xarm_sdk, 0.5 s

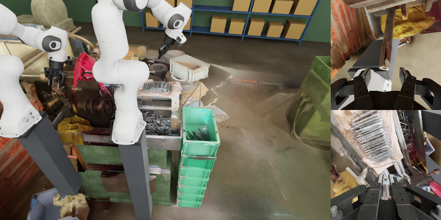R 382 -454 583, 1 43 -90, -92 36 16, 9. L 166 173 480, -31 27 -91, -20 -96 -21, 50. Camera -751 -565 1117, 75 5 -65, 7 -100 1
right.set_servo_cartesian([381.8, -453.6, 583.4, 169.9, 23.8, -115.6])
right.set_gripper_position(89)
left.set_servo_cartesian([166.3, 173.1, 479.8, -166.7, 20.5, -7.4])
left.set_gripper_position(505)

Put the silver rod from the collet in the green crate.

right.set_servo_cartesian([378.4, -467.5, 592.3, 169.0, 22.4, -116.9])
right.set_gripper_position(0)
left.set_servo_cartesian([166.2, 172.6, 479.8, -166.8, 20.5, -7.4])
